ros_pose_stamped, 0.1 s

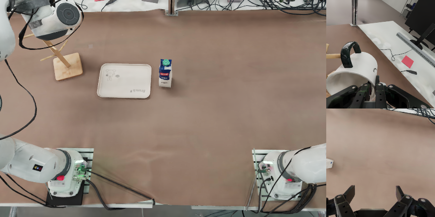R 570 -438 482, 1 5 -100, 19 -98 -5, 85. L 670 499 305, 62 43 -66, 74 -60 30, 7. Camera -52 28 1037, 33 2 -94, 1 -100 -2
right_pose: {position: {x: 0.5698, y: -0.4378, z: 0.4818}, orientation: {x: -0.995, y: -0.097, z: -0.008, w: 0.024}}
right_gripper: {position: 0.0850}
left_pose: {position: {x: 0.6703, y: 0.4994, z: 0.3046}, orientation: {x: -0.796, y: -0.443, z: -0.411, w: 0.041}}
left_gripper: {position: 0.0066}

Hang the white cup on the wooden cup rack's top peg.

right_gripper: {position: 0.0849}
left_pose: {position: {x: 0.6450, y: 0.5153, z: 0.2944}, orientation: {x: -0.803, y: -0.439, z: -0.403, w: 0.034}}
left_gripper: {position: 0.0000}
